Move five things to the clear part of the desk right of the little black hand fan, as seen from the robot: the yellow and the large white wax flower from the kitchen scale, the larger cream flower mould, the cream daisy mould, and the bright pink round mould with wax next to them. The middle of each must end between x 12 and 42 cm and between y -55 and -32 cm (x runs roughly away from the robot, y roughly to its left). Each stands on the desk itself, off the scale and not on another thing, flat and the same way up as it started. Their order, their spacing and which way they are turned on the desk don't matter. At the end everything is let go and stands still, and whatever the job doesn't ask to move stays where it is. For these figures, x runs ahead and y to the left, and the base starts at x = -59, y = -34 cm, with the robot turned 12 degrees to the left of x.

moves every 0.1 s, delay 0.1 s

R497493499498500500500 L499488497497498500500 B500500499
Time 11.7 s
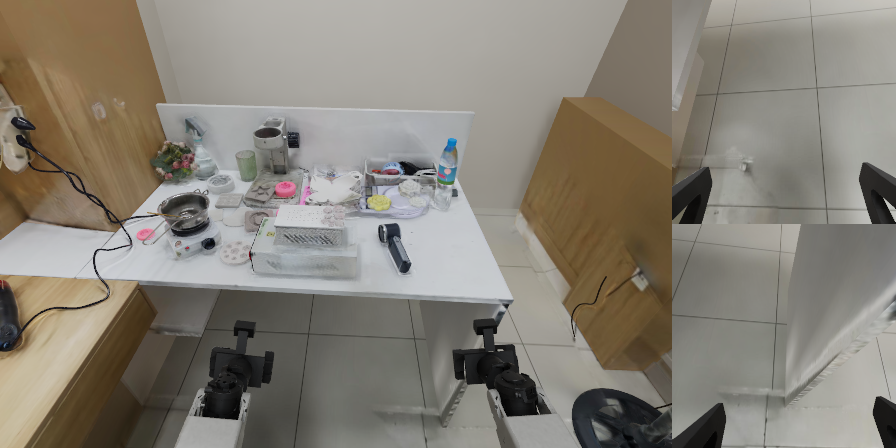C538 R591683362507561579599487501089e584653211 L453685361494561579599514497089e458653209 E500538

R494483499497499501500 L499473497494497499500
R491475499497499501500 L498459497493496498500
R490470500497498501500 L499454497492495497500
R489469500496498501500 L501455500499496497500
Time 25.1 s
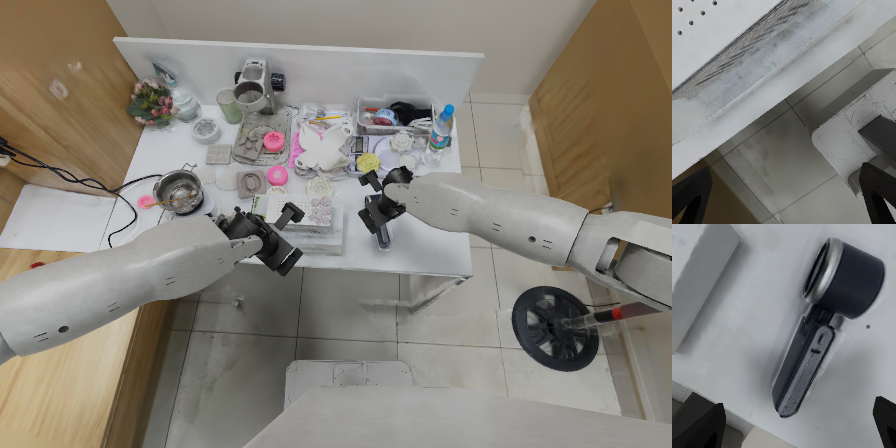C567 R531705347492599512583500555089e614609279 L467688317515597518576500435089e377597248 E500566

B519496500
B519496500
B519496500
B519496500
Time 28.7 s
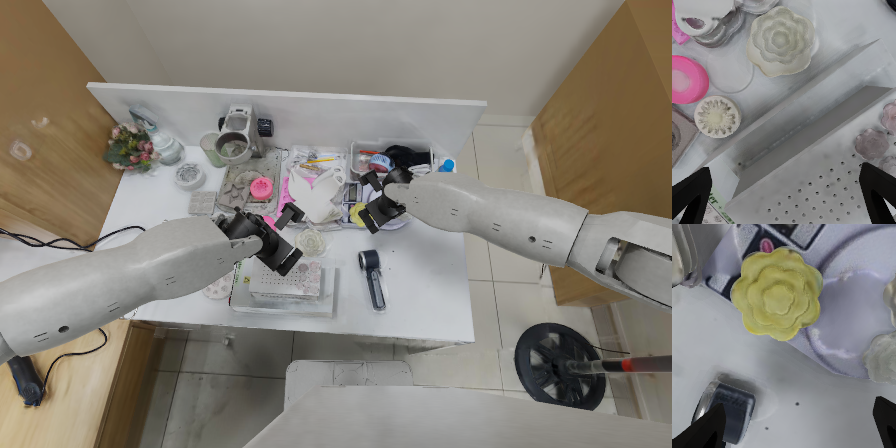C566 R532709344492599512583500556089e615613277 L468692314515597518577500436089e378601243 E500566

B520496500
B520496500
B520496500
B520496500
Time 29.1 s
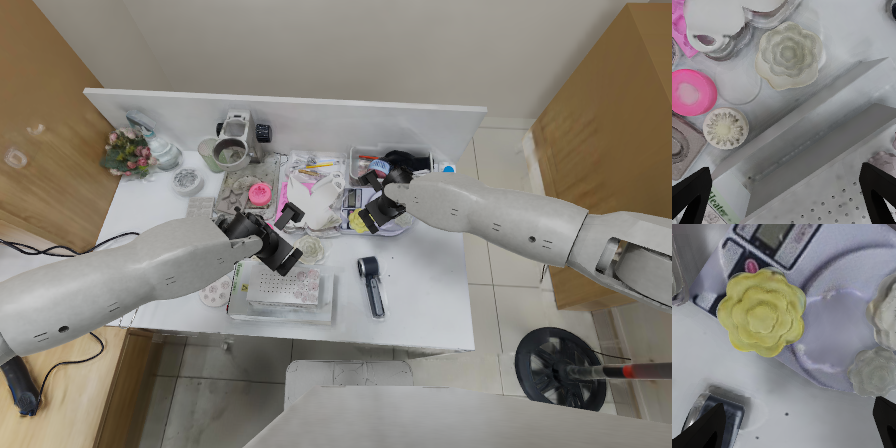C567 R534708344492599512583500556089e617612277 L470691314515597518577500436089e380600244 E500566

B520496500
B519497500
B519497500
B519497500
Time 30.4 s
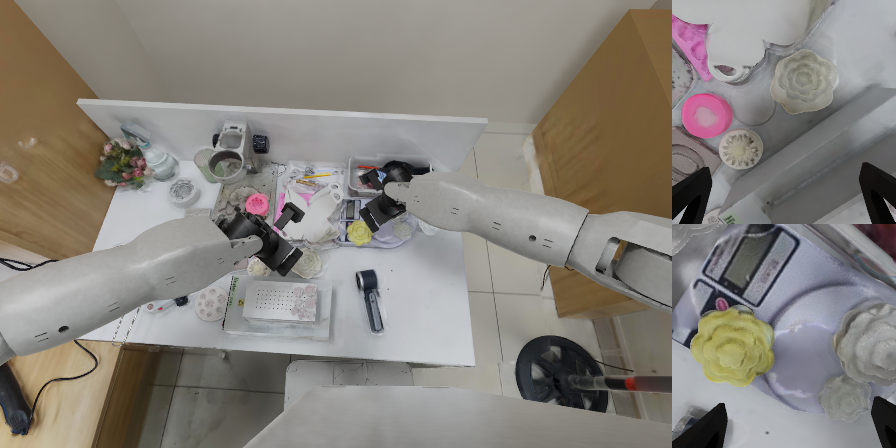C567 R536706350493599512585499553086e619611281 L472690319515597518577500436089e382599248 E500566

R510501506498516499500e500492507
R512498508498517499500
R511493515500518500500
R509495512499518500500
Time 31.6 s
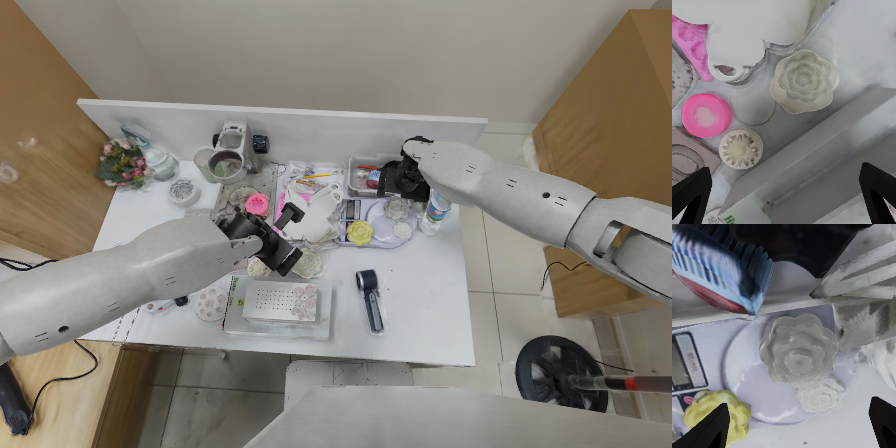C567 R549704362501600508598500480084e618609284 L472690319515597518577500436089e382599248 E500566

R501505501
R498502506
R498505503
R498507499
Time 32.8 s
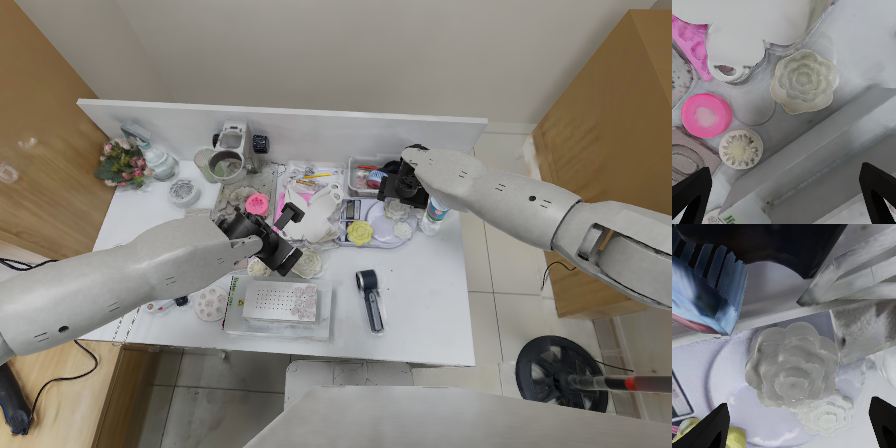C567 R551711362502600507597500475084e614612284 L472690319515597518577500436089e382599248 E500566

R498504499
R498507499500501499500
R498511498
R497513497
R499515498
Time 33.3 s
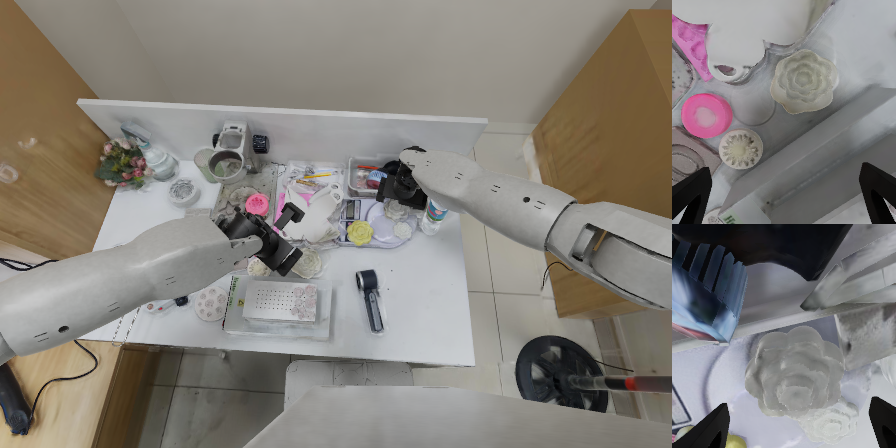C567 R550714362503600507597499474084e612613284 L472690319515597518577500436089e382599248 E500566

R500515498e491509494
R500513499e491510493
R498512496
R498510496
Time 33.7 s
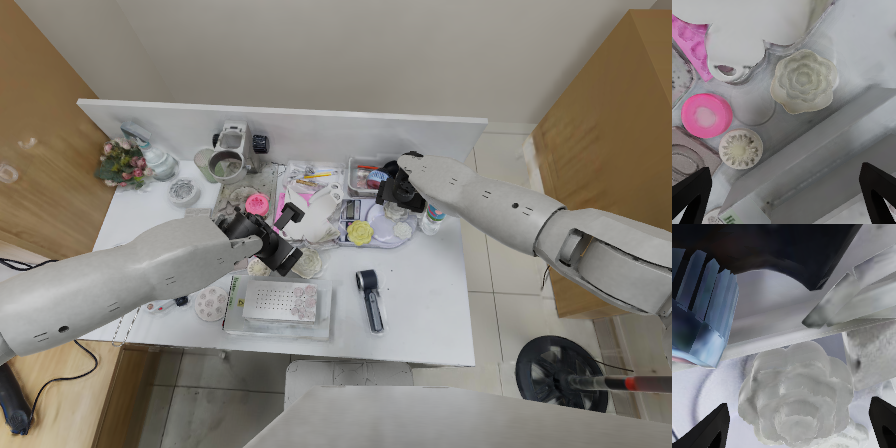C567 R550719363503600508596499473084e608616283 L472690319515597518577500436089e382599248 E500566

R498507498
R499503500500499500460
R499500499500499500460
R500500498500500500460
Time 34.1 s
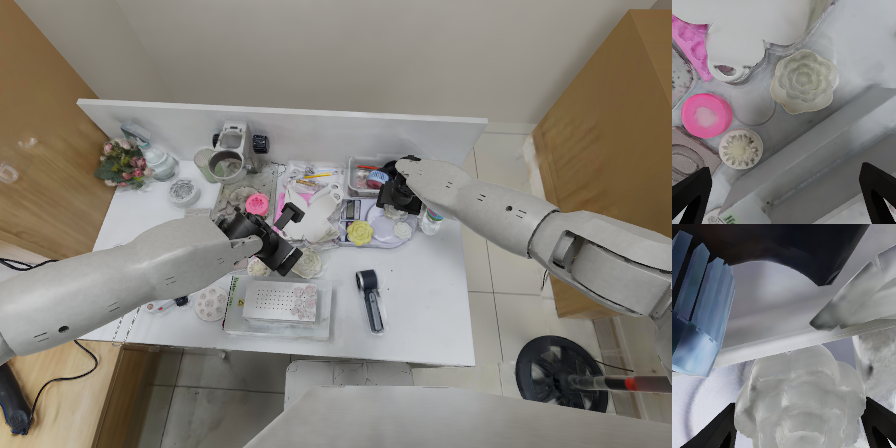C567 R550722362503600507597499474074e607617282 L472690319515597518577500436089e382599248 E500566

R500500499500500500460
R500500499500500500460
R500498500
R501495501
R501490502
R500485504
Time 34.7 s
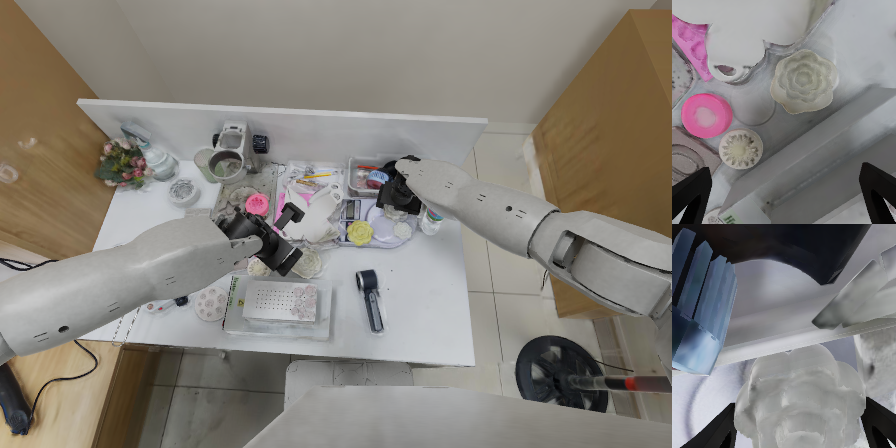C567 R549721362503600507597499474074e607617282 L472690319515597518577500436089e382599248 E500566

R501479503
R503473505e511496497
R502479506e508497497
R501492503
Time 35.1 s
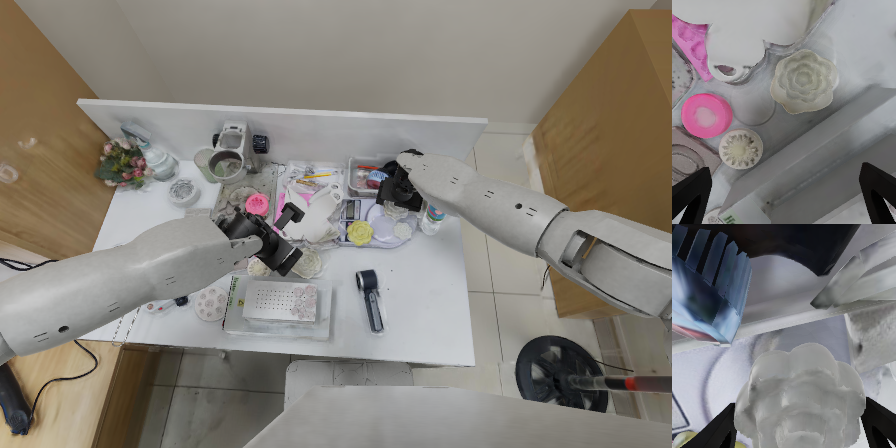C567 R549714363502600507597500474074e610616282 L472690319515597518577500436089e382599248 E500566

R501500498
R501500498
hold
R501498501
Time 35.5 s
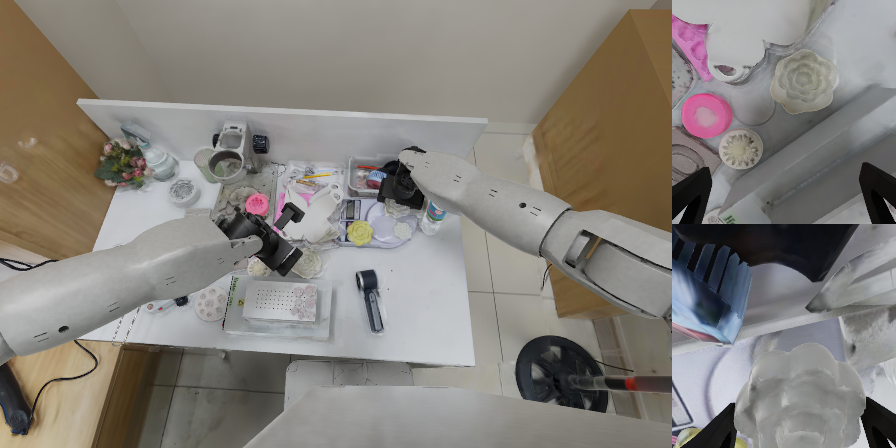C567 R550714363502600507597500475074e611615282 L472690319515597518577500436089e382599248 E500566

R500498501
R500498501
R500498501
hold
R499499490500496500490
R498499481500492500490
R497499470500487500490
R500502463499485500490
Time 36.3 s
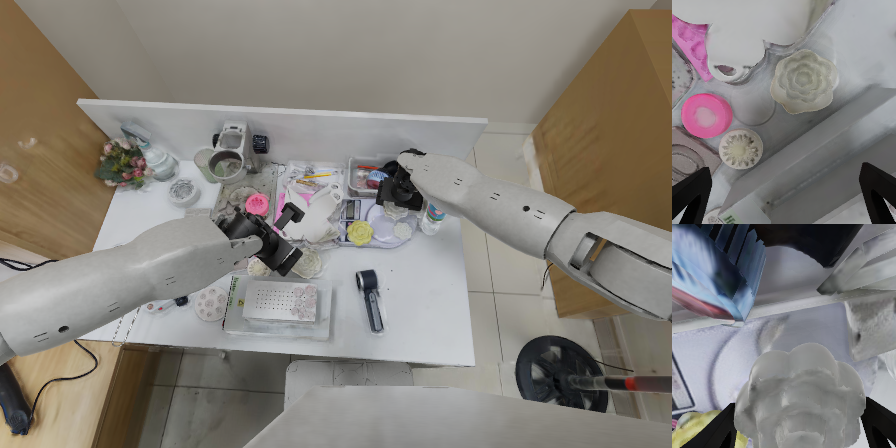C567 R548712359502600508598500482074e613615280 L472690319515597518577500436089e382599248 E500566

R501502461499485500490
R502500463500485500490
R507500465500483501490
R512501466499482501490e528482496
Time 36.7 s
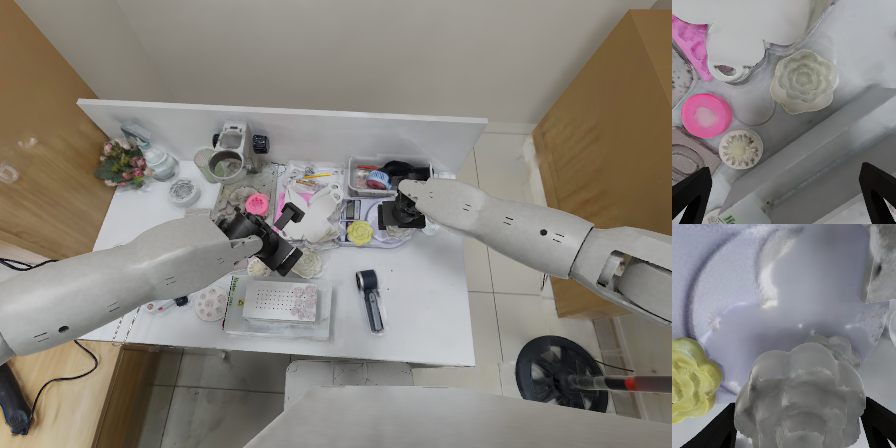C567 R548713344500600508600500504074e622614276 L472690319515597518577500436089e382599248 E500566

R523502471500483499490e529478497
R530500479501483499490
R533497491502485500490
R536499491501485500490
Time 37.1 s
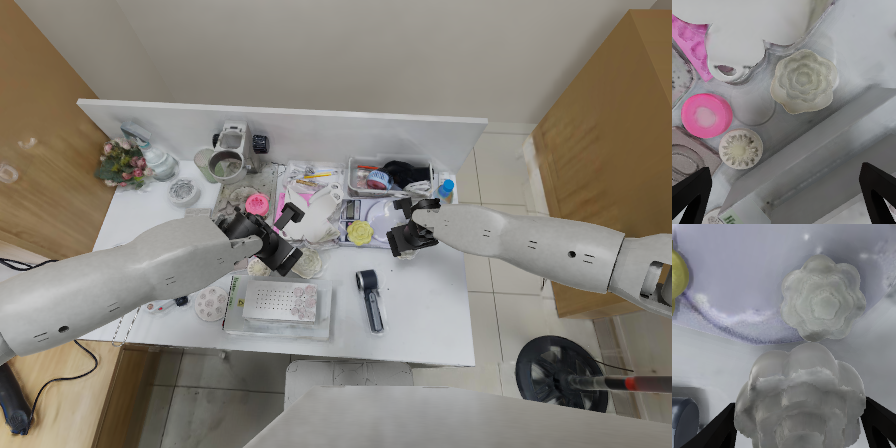C567 R555716332497600507596501529074e633608273 L472690319515597518577500436089e382599248 E500566

R536502488500486499490
R536502487499486499490
R535502489500486500490e521488485
R534500490501486500490e521490483
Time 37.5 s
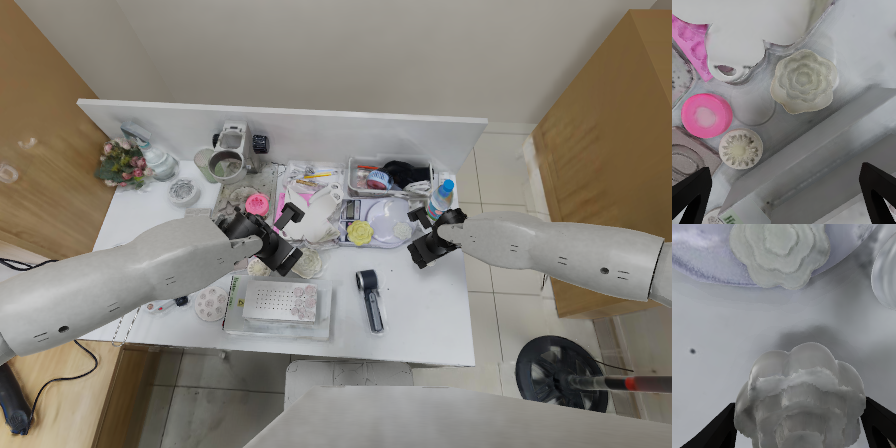C567 R568718326496600506587501550074e642602269 L472690319515597518577500436089e382599248 E500566

R535504488501487499490
R531509482499488499490
R521505489499492500490
R511505500500496500490e502505489
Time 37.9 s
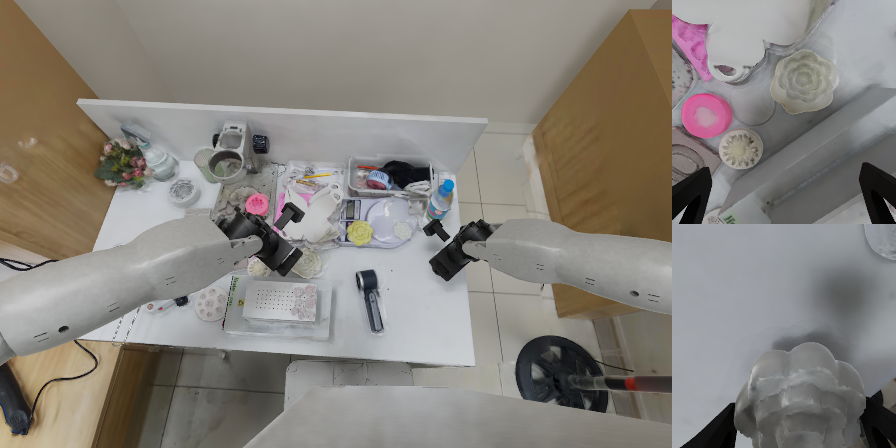C567 R582721319496600504576500564074e648598265 L472690319515597518577500436089e382599248 E500566

R504507508e497511490
R502514499
R502520484497498500490
R501513488
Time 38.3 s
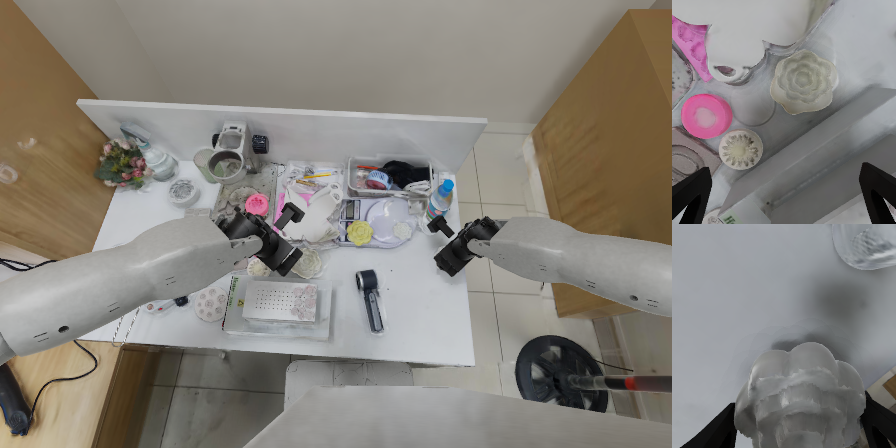C567 R584723323495600507575499566074e649600262 L472690319515597518577500436089e382599248 E500566

R500507500e497507495
R498504505e496508494
R499507500
R498511491
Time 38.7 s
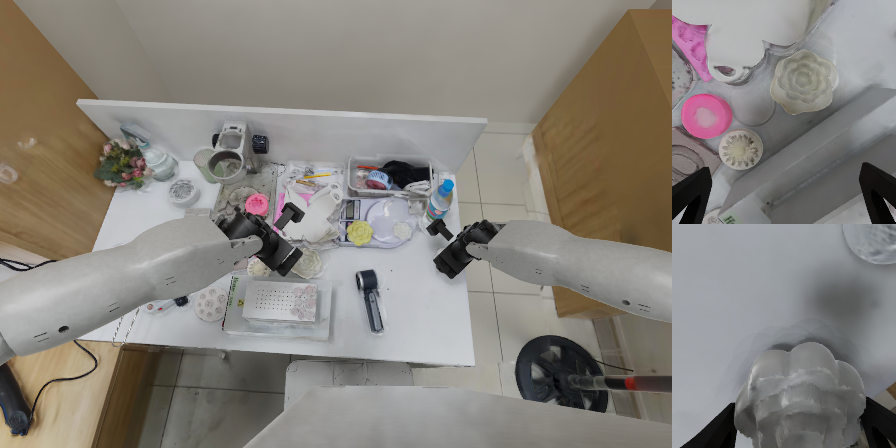C567 R584726324495600507575499567074e647603261 L472690319515597518577500436089e382599248 E500566

R499509492
R499504498500500500517
R499500500500500501517
R499500500500500501515
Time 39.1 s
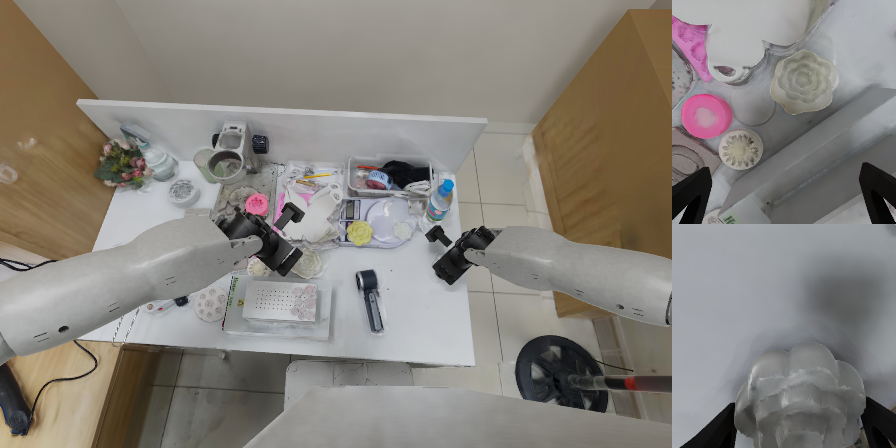C567 R584729321495600505574500567080e646604261 L472690319515597518577500436089e382599248 E500566

hold
hold
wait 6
R502491501
R504484503
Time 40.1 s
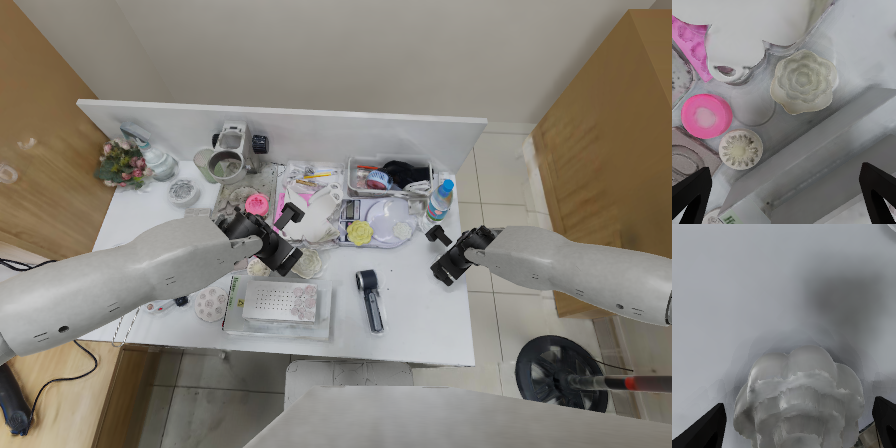C567 R584729321495600506574500567088e647604261 L472690319515597518577500436089e382599248 E500566

R500474503500499500500
R499467505
R487470507501496500500
R476477507501493500500
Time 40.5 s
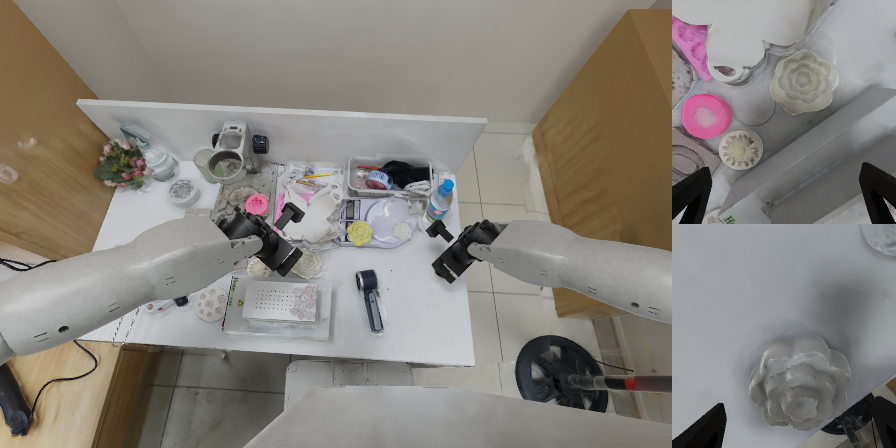C567 R583720322494600506573500568088e649601261 L472690319515597518577500436089e382599248 E500566

R469483507501492501500
R461486506501491502500
R462487507500491501500
R464487508500492501500
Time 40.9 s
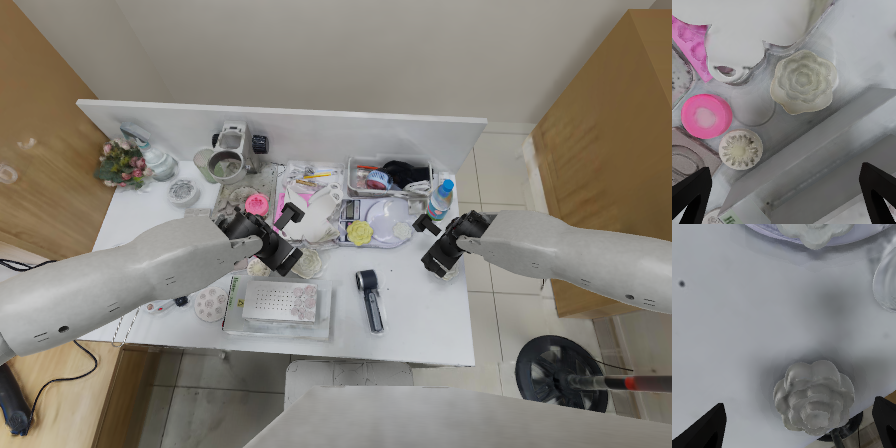C567 R572715324493600506565500576088e647600265 L472690319515597518577500436089e382599248 E500566

R464488510501492501500
R464488511501491501500
R464490510501491501500
R465490513501491501500
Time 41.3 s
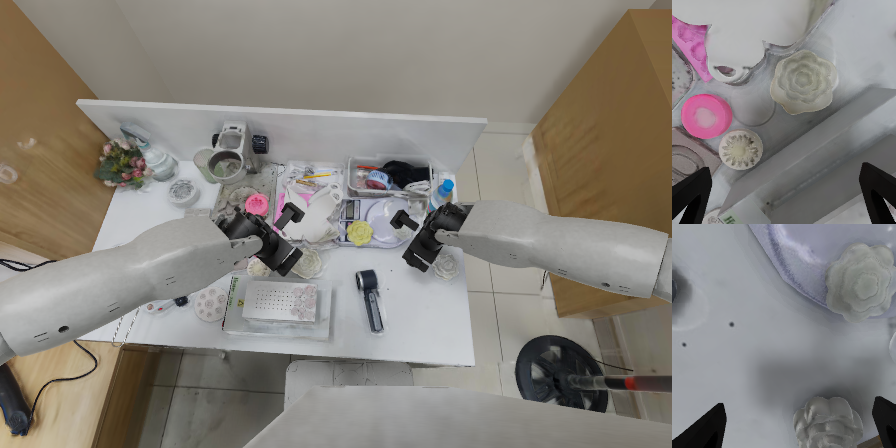C567 R558711327491599505556501583088e640601272 L472690319515597518577500436089e382599248 E500566

R467492515501491501500
R467493516501491500500e477503518
R467493518501492501500e476504517
R466495516501492501500
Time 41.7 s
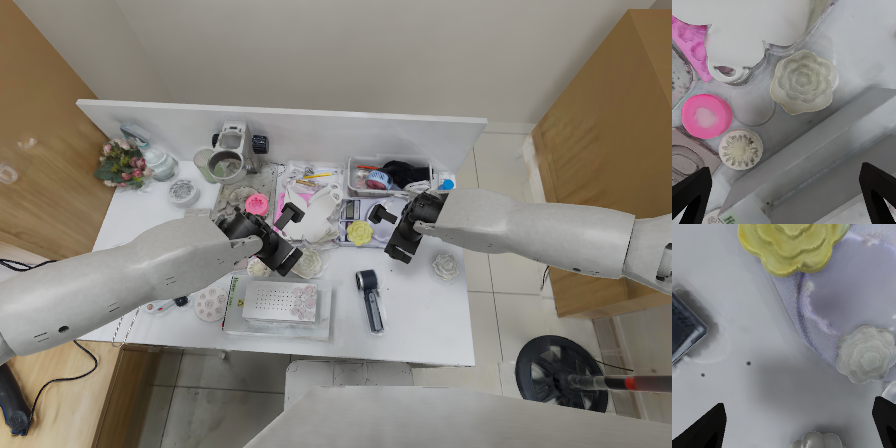C567 R546709332489599505545500589088e632602280 L472690319515597518577500436089e382599248 E500566

R467498514501491501500
R467497518501491501500
R467495522501492501500
R468494523502492501500e471504514
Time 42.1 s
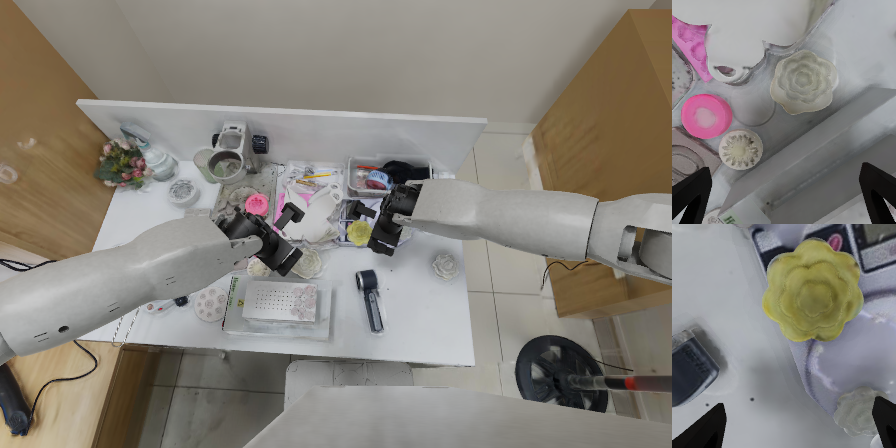C567 R534710337488599503534502594088e622602287 L472690319515597518577500436089e382599248 E500566

R478495515502495500500e482507504
R482501508500496501500
R485509500498495500500
R488508506500496499500e483507502
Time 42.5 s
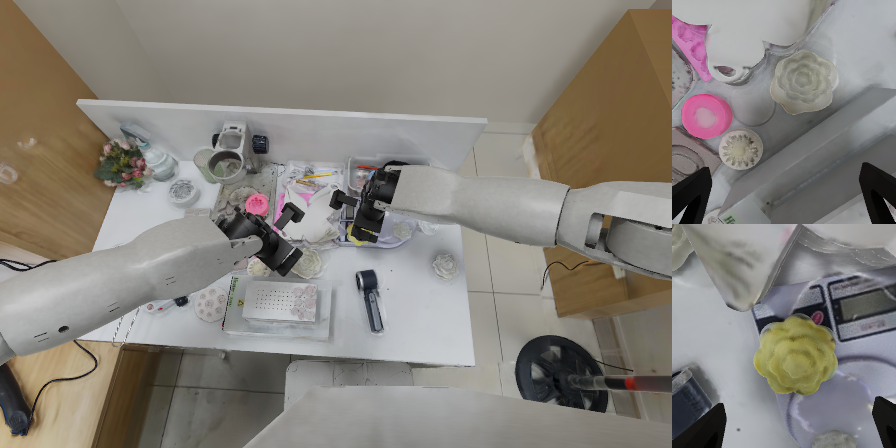C567 R524709343486599503526501597088e613603292 L472690319515597518577500436089e382599248 E500566

R489499509e489508498
R492502505
R498510496
R502513495
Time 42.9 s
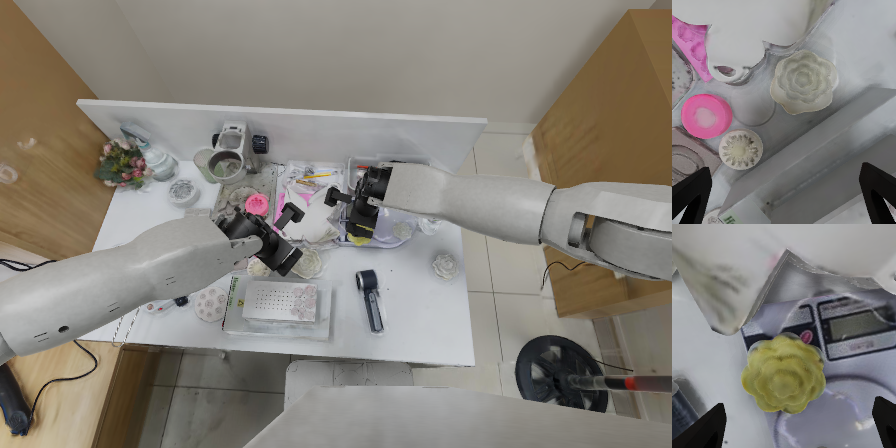C567 R521710347486599504524499597088e609606292 L472690319515597518577500436089e382599248 E500566

R501511496e497511491
R500508498e497511491
R499509496
R500510495
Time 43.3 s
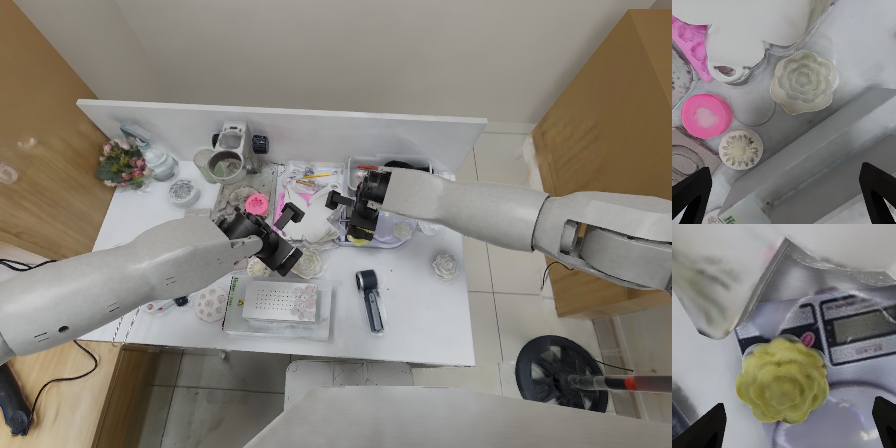C567 R521713347486599504524499597088e608609290 L472690319515597518577500436089e382599248 E500566

R500505497
hold
Re500503496
Re500503496
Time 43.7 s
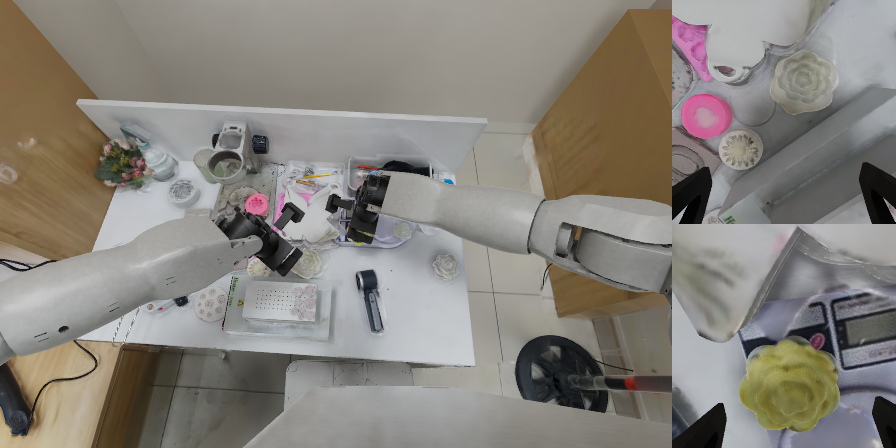C567 R521716346487599504523500597088e607610289 L472690319515597518577500436089e382599248 E500566

R500501498
R501501498
hold
hold
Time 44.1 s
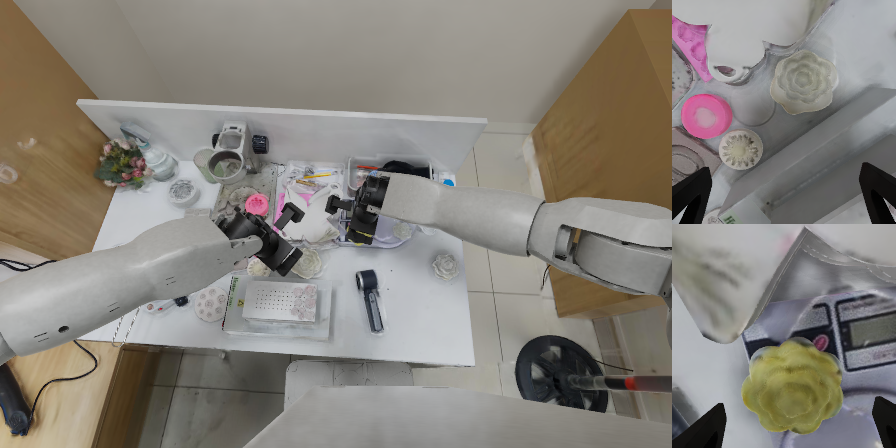C567 R521716345486599503523500597088e607611288 L472690319515597518577500436089e382599248 E500566

R499498501
hold
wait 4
R501503498500499501500
R501506496
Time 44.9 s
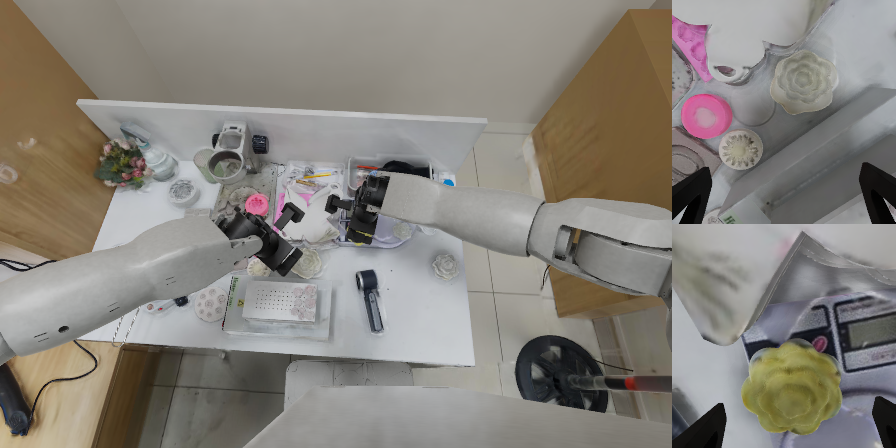C567 R521716345486599503523500597088e607611288 L472690319515597518577500436089e382599248 E500566

R501510497
R500512498
R500512499
R497510498e493510493
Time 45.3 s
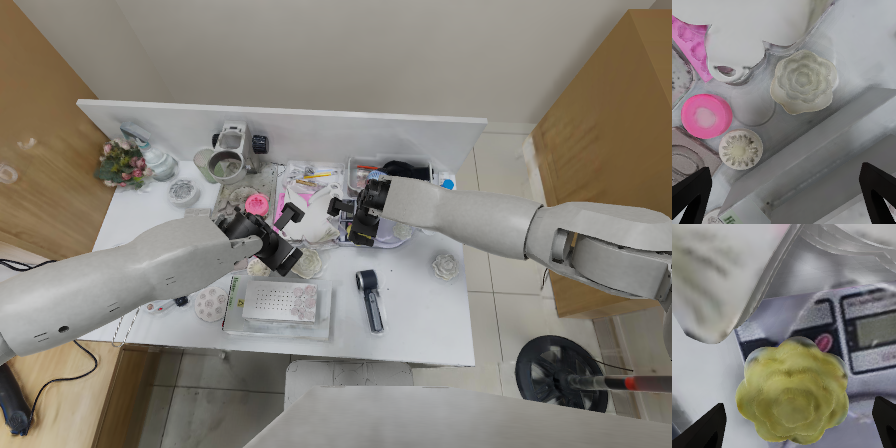C567 R522720345486599503523500597088e606612287 L472690319515597518577500436089e382599248 E500566

R497508498e494509492
R498508496
R499504497499500500460
R498500499500500500460
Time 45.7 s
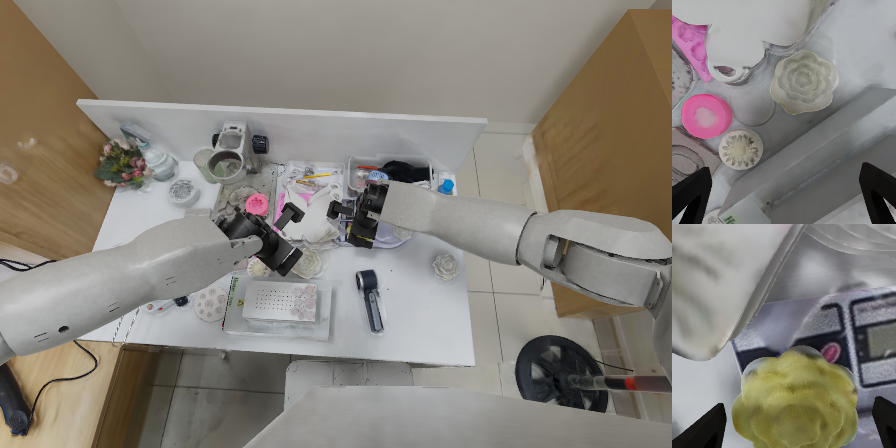C567 R522723345486599503523500597083e604615285 L472690319515597518577500436089e382599248 E500566

R498499500500500500460
R498498500500500501460
R498498500500500501460
R500496501
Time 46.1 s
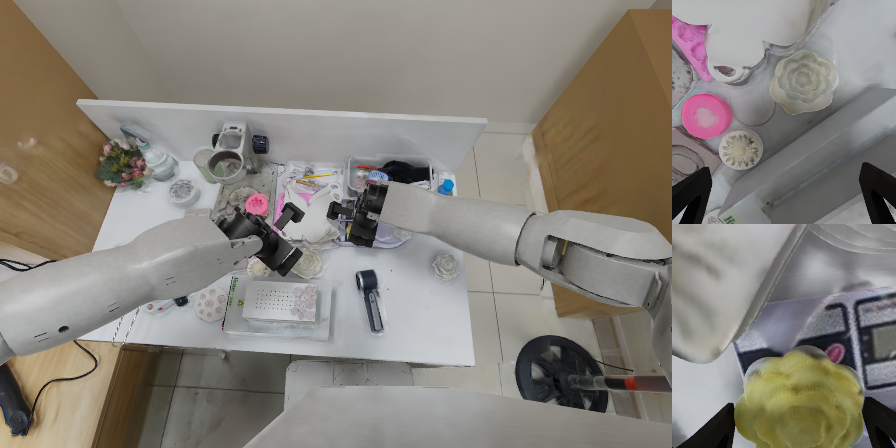C567 R522723345486599503523500597077e604615285 L472690319515597518577500436089e382599248 E500566

R501495501
R502489502
R502484503
R503478504
R503473506
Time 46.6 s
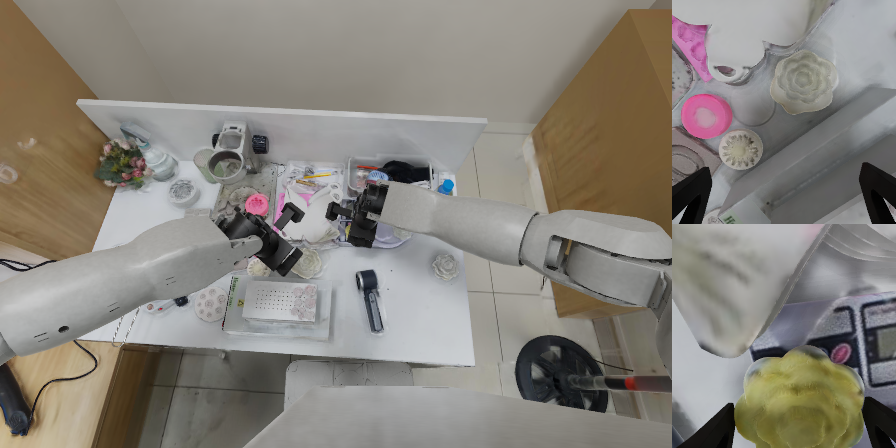C567 R521721343485599503522501598077e605615285 L472690319515597518577500436089e382599248 E500566

R501480505
R500491503
R500498501
R500498500
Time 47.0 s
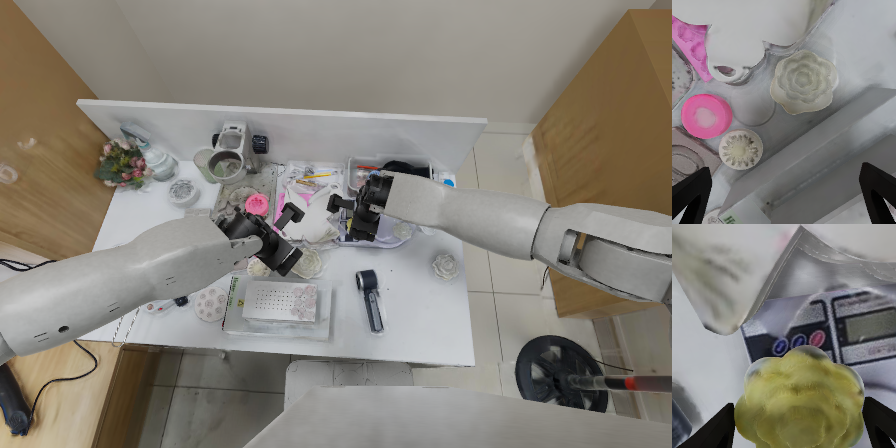C567 R522715345485599504523500597077e609612286 L472690319515597518577500436089e382599248 E500566

R500498500
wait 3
R509499495 L502502501
R517499490 L504506503
R527499485 L506511505501499500500
R535501483 L511514505502499499500e507499515
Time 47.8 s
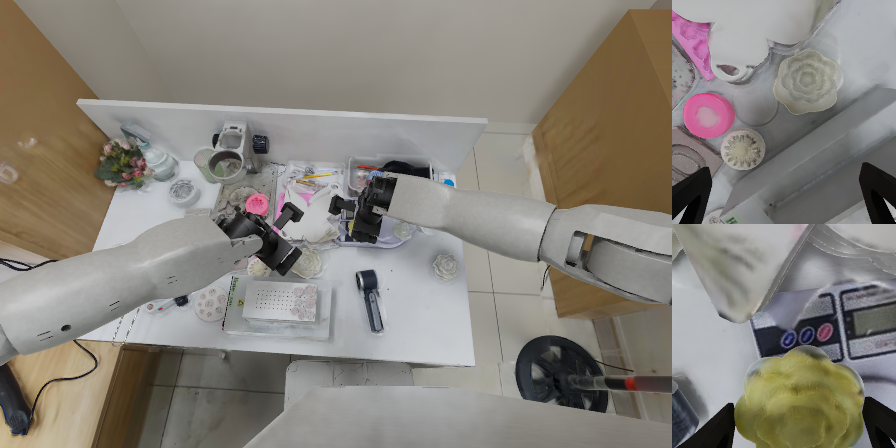C567 R524714343484599503522500598077e612611285 L472692320515597518577500437089e383600249 E500566

R536501481 L512516505501497499500e508500517
R535501481 L511514509501495499500
R532500480 L510509518504492499500
R530500478 L511511511502490499500
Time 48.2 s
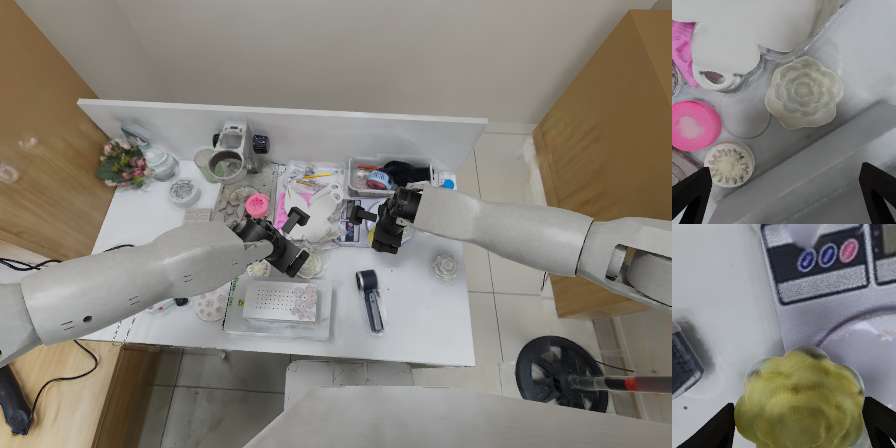C567 R538714336485599503523501597077e624610279 L475698322514597521581501441089e386602253 E500566

R528501475 L511514503500490499500e511507508
R527502473 L510516497499490499500e510505508
R524502470e524499474 L508510502500490499500
R521502469e522500474 L506503511503490499500
